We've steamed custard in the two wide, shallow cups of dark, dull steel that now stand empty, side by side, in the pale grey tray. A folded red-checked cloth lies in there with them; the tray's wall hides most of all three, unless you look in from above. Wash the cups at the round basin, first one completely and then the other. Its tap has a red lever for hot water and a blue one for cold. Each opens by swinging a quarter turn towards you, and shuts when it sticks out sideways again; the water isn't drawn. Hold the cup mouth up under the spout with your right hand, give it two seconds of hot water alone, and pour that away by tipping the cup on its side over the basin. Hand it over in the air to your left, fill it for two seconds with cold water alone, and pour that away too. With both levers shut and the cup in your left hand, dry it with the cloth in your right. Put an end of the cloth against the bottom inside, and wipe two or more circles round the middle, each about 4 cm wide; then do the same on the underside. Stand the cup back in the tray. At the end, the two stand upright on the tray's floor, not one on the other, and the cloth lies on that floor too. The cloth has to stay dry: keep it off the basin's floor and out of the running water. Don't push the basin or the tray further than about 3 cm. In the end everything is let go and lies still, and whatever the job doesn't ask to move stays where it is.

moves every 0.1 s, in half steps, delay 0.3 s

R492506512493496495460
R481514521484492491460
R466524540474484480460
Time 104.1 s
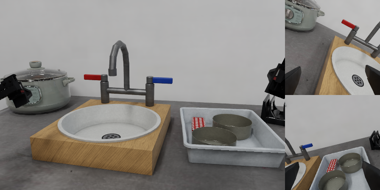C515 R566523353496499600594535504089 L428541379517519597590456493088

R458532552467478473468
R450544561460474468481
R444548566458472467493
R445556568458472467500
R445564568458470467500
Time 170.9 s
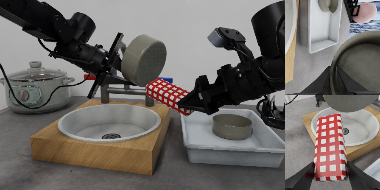C515 R519537357430548553564507577046 L499532389588547500547412502007

R466608492479486496490 L541526515536508530494
R478586504490492500490 L543528517536508530494
R488558510 L546528518536508530494
R493544509500496502490 L548528518534510531494
R497536509 L550528518534510531494
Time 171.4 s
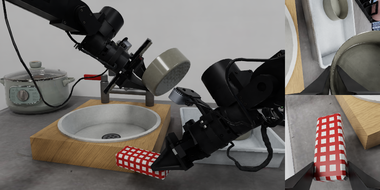C515 R507564350428565523550526583046 L509537392576564510565428475007

R499536506 L552532519533512529494
R498522502 L554534521533514529494
R500510500 L557534523534514531494
R499504496498498500514 L561536522534514531494
R501506494498498498514 L565538521533516529494
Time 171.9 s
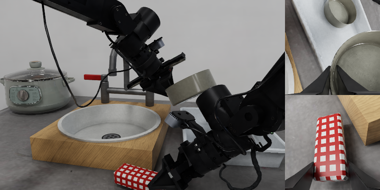C515 R506574352427565521548527583046 L522543396562575522574454451007

R501506494498498498511 L563540522531516529494
R501506496 L563542524531516529494
R503494493 L556538521527516526494
R505482493 L550538518522514525494
R509470492 L535532514518510519494
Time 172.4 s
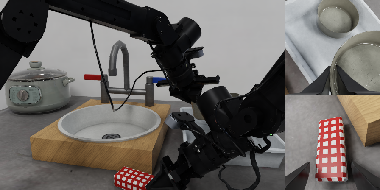C515 R506574352426564522548526584058 L539551401550579535571485432007

R512466490 L524528510513508516494
R530452487493502497500 L509518505506504511494
R546440484493504497500 L498510502501500506494
R575438501494524499500 L496508501
R598446518491542497500 L496508501
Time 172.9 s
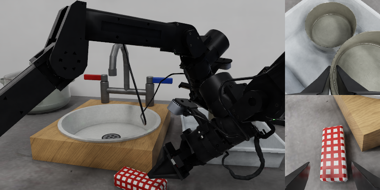C515 R507566353426564523548525584058 L550557405544580542564505423007

R598458528491550497500 L496510501
R589468531491550497500 L496510501
R565484523492538499500 L496508501
R547490516494528499500 L496508501
R525498506494514499500 L496508501
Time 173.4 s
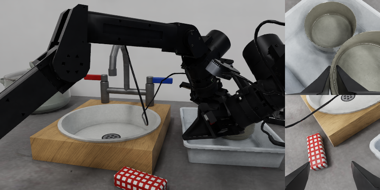C515 R526551358435563542568526568058 L550557405543580542563506422007

R510502500496506499500 L496508501
R504506497 L496508501
R501506496 L496508501
R501506496 L496508501
R501506496 L496508501
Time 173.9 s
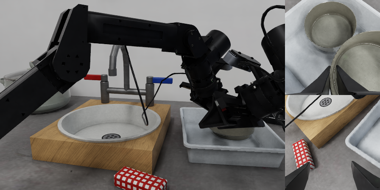C515 R534548361442564550578526557058 L550557405543580542563506423007

R501506496 L498508500
R501506496 L498506500
R502506498 L500504500
R500504498
hold
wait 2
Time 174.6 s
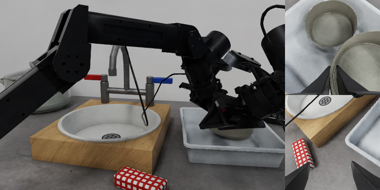C515 R534548361442565550578527556058 L550558405542580542563507423007

hold
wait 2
L500514502
L503528504500500498494
L503546506
L505552507499500494494
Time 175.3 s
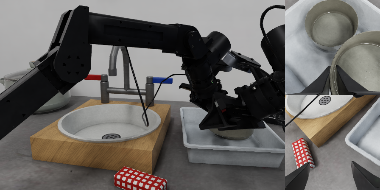C515 R534548361442565550578527556058 L550558405542580542564507423007

L505544507499500494494
L505534505499502494494
L507524503
L504528499
L504516499
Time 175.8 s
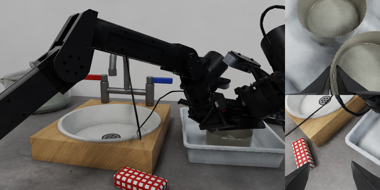C515 R534548361442565550578527556058 L550570406542581541564506423007

L504508499
L502504500500502498518
L502502500500502498518
L500504498500502500513
L498504498
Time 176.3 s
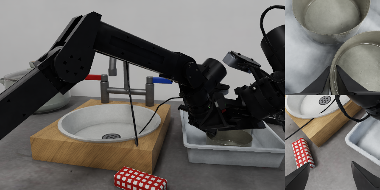C515 R534548361442565549578527556058 L550573406544580541564505423009

L495492495
L491476493
L486460488
L483448485
L458446481500498500500
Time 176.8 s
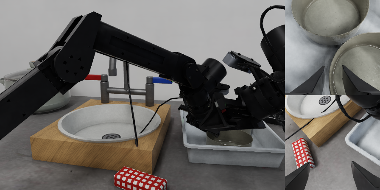C515 R534548361442565549578527556058 L550573406544580541564504423023

L429448478502494500500
R510498523499506496475 L400448483507488495500
R520498545499512494475 L383448494510484490500
R539498587500524488485 L372450498512480490500
R551498617501530484500 L368452498512480490500
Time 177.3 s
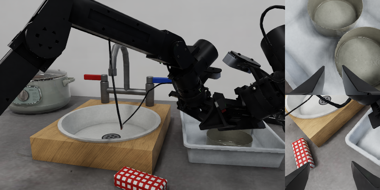C515 R534549361443565549579527556053 L540561402544579542565504424023

R558504638503536479500 L363454495512480490500
R559510642503536479500 L363454495512482488500
R557522642501538480500 L361456494514482489500
R555528643501538480500 L361458494514482489500
R549534630501534482500 L369462492513482492500
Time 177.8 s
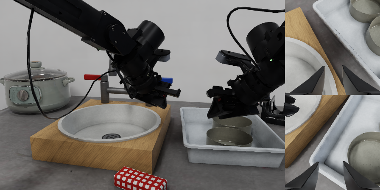C515 R544551384462573557591518538033 L508549400542572556576505436023

R545536618501530484500 L375466493511484492500
R533530588500524488500 L403474490509490494500
R523524563500518490500 L425482491505494495500
R514512532501510496500 L462494492
R504506511 L487502494
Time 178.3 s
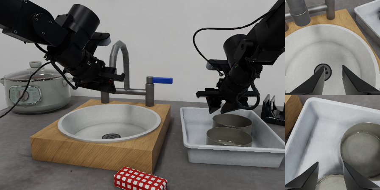C515 R554559414489577562599503514033 L477539398537562569587504450023

R503500504 L499506492
R503500506 L497506494
R501500506 L497506494
R503500504 L499506494
R503500504 L499504494
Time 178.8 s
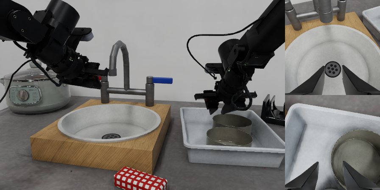C515 R556561420494578563600500508033 L470537398537560571588502452023

R503500504 L497504494
R503502504 L497504494
R503502504 L499504494
R503502504 L499502494
R503502504 L497504494
L497504494
L499502494
L499502496
L497502496
L497502496
L499502496
L499502494
L499502494
L499502494
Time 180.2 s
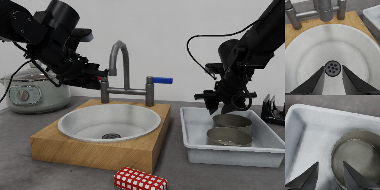C515 R556561420495578563600500508033 L470537398537560571588503452023

L499502494
L499502496
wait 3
R500516514
R501530530498500498500
R499544529
R500546522
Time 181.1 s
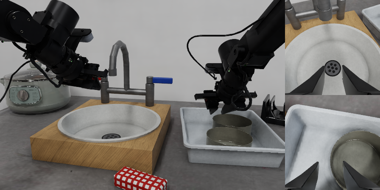C515 R557562421495577563600500508033 L470538398537560571587503451023

R498540513
R499536506
R500520502
R500510500
R500502500500498500467
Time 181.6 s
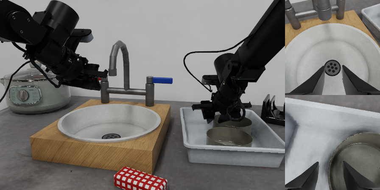C515 R557571426495578562600500508033 L470538397537560571587503451023

R500502498498498500467
R500504498498500500482
R497504496498498500493
R495502497498498500493
R495502497498498500493
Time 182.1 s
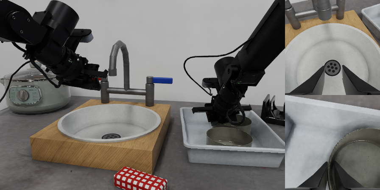C515 R557573426496578562600500507008 L470538397537560571587503451023

R497488496 L491498520502504500517
R497474496 L484496539502510498517
R498458498 L474492572505520495509
R498442500 L471484592509528492500
R479424494504490499493 L464482610511536492500
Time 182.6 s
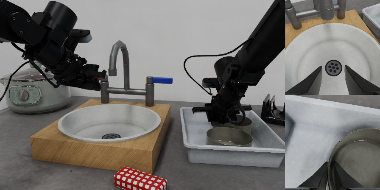C515 R557573426496579561600500507008 L468538399538561570587503450034

R460414482502482500493 L461482616510540490500
R413428466502466498493 L455486617510542490500
R378448454499452496493 L452490612510544490500
R359466445499444496493 L447500603508544490500
R362474443499444496493 L441508593507544491500
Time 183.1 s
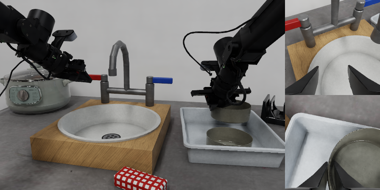C515 R553558425492578562599499513008 L457537425555556562575499434039

R365474448501444496493 L444516577505540493500
R362478453500442498493 L452522561503536493500
R357484462500438500493 L476524547501528494500
R356494464498436500493 L492526538501522494500
R357508470498436500493 L513524526499516494500
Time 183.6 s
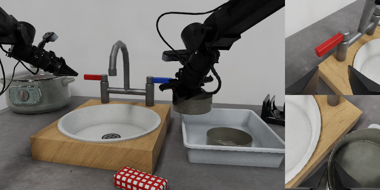C515 R521551414470579553585497552008 L442538451575548546553500415039

R356514476496436503493 L523522518497510494500
R373522481496450503493 L519514507497506496500
R389528481496462503493 L513506502
R420522485498478502493 L504502499
R443516489498488502493 L504504499
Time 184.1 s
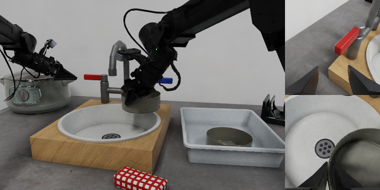C515 R487551409448579533552499585008 L441543459581545537542500409039

R472506493498494502493 L504506497
R489502494 L504506497
R495498495 L504506497
R495498495 L504506497
R495498495 L504506499
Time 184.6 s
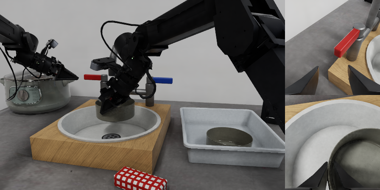C515 R473556407444579525540500591008 L441543460581545537541500409039

R495498497 L504506499
R495498497 L502504500
R495498495
R495498495
R497498494
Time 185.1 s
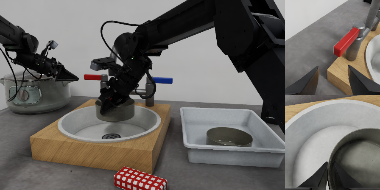C515 R473556407444579525540500591008 L442543460582545536541499409039

R497498494
R495498495
R495498495
R495498495
R495498495
R495498495
R497498494
R497498496
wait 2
L515500504
L529500505
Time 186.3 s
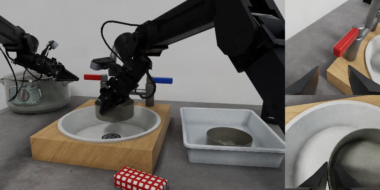C515 R472556407443578524540501592008 L442544460582544536541499409039

L540500509
L542502509
L534502510
L526502510
L520500501
L519502491
